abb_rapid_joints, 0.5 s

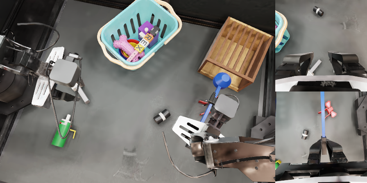R joints 16 -1 28 -17 73 129, -24 -175 110, 29 -7 -95, -28 -96 -1, 18. L joints -1 -30 47 3 44 -1, 2 172 169, 0 -50 -87, -100 0 0, 43. Camera -115 -29 700, 28 8 -96, 24 -97 -1
T_ROB_R: MoveAbsJ [16.0,-0.9,28.5,-16.8,72.8,128.9], vmax, fine, tool0;
T_ROB_R: g_MoveTo 17.6;
T_ROB_L: MoveAbsJ [-0.8,-30.1,46.9,2.5,44.1,-1.4], vmax, fine, tool0;
T_ROB_L: g_MoveTo 43.5;

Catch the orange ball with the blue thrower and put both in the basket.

T_ROB_R: MoveAbsJ [16.1,-4.3,25.3,-16.7,79.8,127.1], vmax, fine, tool0;
T_ROB_R: g_MoveTo 0.0;
T_ROB_L: g_MoveTo 44.4;
